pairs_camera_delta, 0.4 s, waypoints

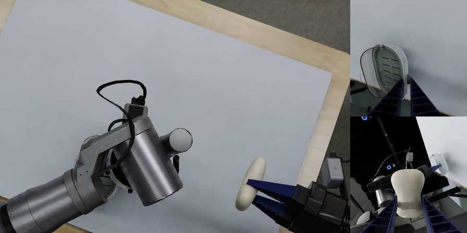R 124 119 885, -90 -41 17, -8 52 85, 44. L -105 104 1048, -21 11 97, 97 17 19, 16. Camera 1125, 0 -19 -98

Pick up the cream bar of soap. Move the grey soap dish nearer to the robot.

R: position x=+0 y=-8 z=-13 rotation rx=+5.6 ry=-6.1 rz=-1.7 grip=-14 | L: position x=+4 y=+11 z=+8 rotation rx=+0.2 ry=-0.3 rz=-1.9 grip=-16
